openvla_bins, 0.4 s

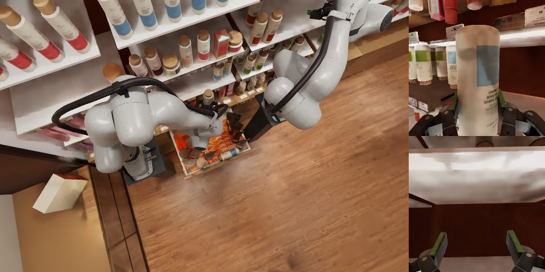R 552 -632 910, -32 -63 71, -92 38 -8, 91. L 23 -231 1108, 14 -87 47, -99 -13 5, 57. Camera 1120, -1 -25 -97

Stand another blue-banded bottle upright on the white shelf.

128 128 128 128 128 128 255 122 114 130 133 131 134 51
